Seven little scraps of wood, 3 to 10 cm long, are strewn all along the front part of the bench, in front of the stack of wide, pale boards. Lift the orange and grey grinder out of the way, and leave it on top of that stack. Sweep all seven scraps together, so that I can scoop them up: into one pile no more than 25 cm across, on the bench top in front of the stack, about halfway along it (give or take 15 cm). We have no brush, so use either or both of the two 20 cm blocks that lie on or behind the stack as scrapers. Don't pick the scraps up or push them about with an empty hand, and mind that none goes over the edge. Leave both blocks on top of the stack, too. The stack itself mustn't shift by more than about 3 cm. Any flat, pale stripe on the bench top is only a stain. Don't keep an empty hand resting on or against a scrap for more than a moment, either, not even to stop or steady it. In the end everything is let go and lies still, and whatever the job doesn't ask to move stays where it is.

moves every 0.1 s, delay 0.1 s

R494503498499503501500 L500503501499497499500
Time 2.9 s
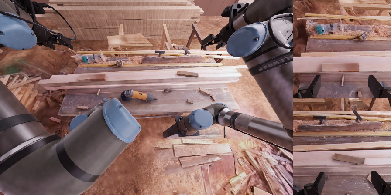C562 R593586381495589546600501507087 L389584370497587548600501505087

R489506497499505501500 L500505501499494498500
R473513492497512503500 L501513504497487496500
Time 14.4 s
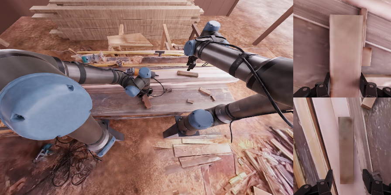C562 R591644400499600500487499401060 L502684348500600500592500538053

L519500502500501500490
L511501501
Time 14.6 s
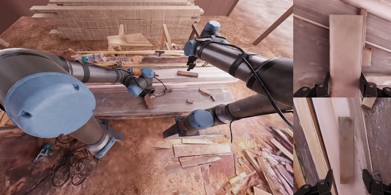C562 R591644400499600500487499401060 L504684348500600500592500538053

L505500500
hold
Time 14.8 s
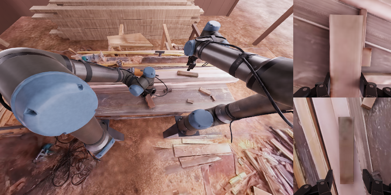C562 R591644400499600500487499401060 L506684348500600500593500538053

hold
R502506499 L497495498
R505512499 L493489497
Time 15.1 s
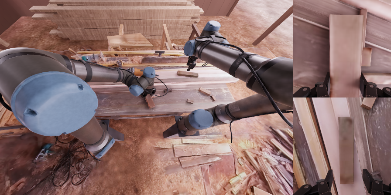C562 R591644400499600500487500401060 L506684348500600500593500538053

R510525497 L479480495500497500490
R514533497 L468475494500494500490
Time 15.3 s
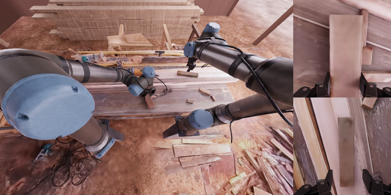C562 R592648400499600500487500401060 L504681347500600500592500538053

R515535497 L452468492500490500490
R513531498 L443464491500488500490
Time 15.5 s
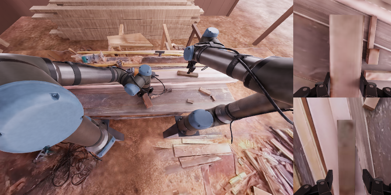C562 R595655399499600500487500401060 L496675346500600500590500543053

R507523499 L436461490500486500490
R503518499 L435460490500485499490
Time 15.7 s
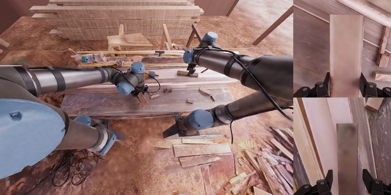C562 R597660399499600500487499401060 L484668344500600500586500551053

R500509500500500500460 L434461493500484499490
R500504500500500500460 L433463496500483500490
